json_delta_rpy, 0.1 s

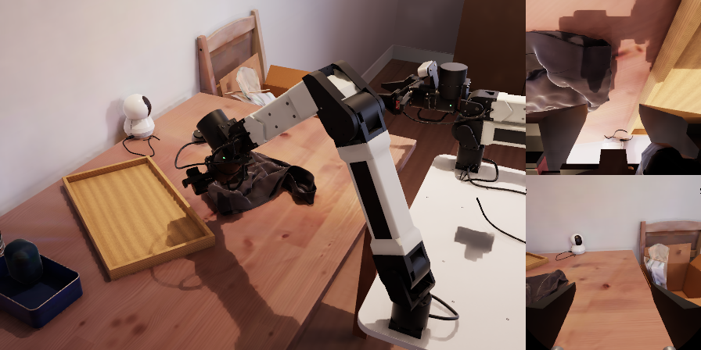R 245 -304 164, 100 -2 -6, -2 -100 -4, 88. L 489 136 53, 53 -32 -78, 52 86 0, 57. Camera -82 1022 717, 38 -77 -52, -89 -45 1

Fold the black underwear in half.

{"left": {"position": {"x": -0.1, "y": -0.3, "z": -3.4}, "grip": 0.64}}
